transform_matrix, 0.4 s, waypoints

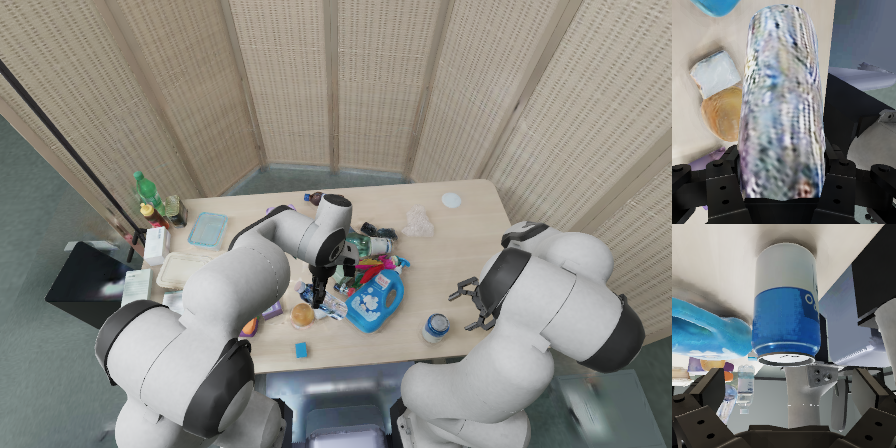R 264 -349 142, -27 79 -54, -95 -32 1, 85. L 303 66 196, -35 21 -91, -93 -7 35, 45. Camera -85 -1 1151, 55 0 -83, -2 -100 -2
right matrix: 0.169 -0.947 -0.273 0.264 -0.518 -0.321 0.793 -0.349 -0.838 0.007 -0.545 0.142; gripper: 0.085
left matrix: -0.013 -0.935 -0.355 0.303 -0.975 -0.067 0.213 0.066 -0.223 0.348 -0.910 0.196; gripper: 0.045

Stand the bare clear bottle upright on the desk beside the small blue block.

right matrix: 0.168 -0.947 -0.272 0.264 -0.518 -0.320 0.793 -0.349 -0.839 0.008 -0.544 0.142
left matrix: 0.203 -0.842 -0.500 0.250 -0.754 -0.461 0.468 0.051 -0.625 0.282 -0.728 0.204; gripper: 0.005
